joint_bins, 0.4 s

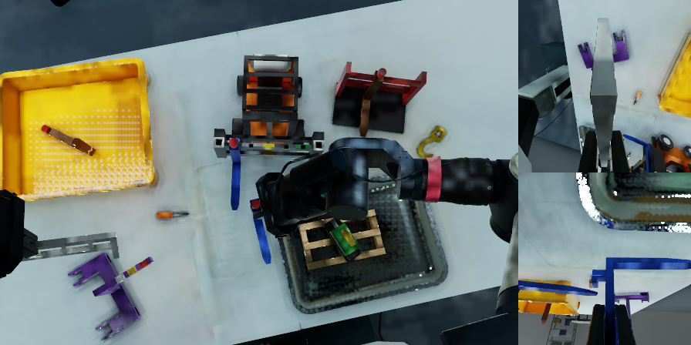R joints -62 -51 66 -110 -69 44 64, 275 3 120, -2 60 -80, -100 -5 -2, 9. L joints -75 105 -53 -102 118 94 -26, 267 365 325, -28 -18 -94, 96 4 -29, 10. Camera 172 24 992, 20 -4 -98, -19 -98 0

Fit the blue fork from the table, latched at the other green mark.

137 140 136 153 127 114 108 0 128 128 128 128 128 128 128 0
